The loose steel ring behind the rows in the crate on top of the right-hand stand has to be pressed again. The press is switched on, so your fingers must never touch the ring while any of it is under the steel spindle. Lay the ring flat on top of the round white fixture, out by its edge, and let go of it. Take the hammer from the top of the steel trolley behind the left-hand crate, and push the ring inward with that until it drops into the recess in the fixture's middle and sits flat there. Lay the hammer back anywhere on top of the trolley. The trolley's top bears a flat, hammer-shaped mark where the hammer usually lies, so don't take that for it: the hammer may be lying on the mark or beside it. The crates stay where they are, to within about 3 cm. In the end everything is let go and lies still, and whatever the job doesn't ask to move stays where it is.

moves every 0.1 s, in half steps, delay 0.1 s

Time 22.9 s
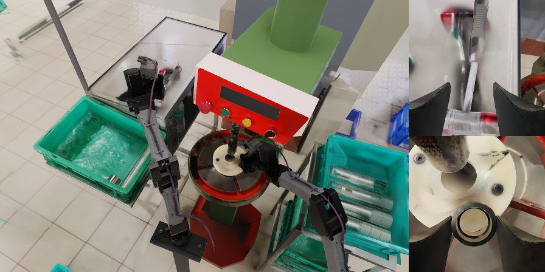C550 R552762432449549571581500559052 L455681473527527593596498473052

R487500497
R487500497
R485502497498498502514
R481506498498498500495
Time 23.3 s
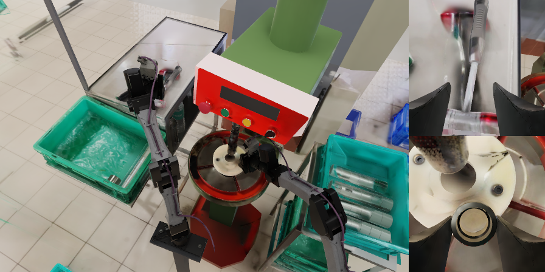C550 R551762432449549571581500558052 L455681473527527593596498473052

R477508499498498500495
R486498503498500500495
R495496505498502500495
R499496504496502499495
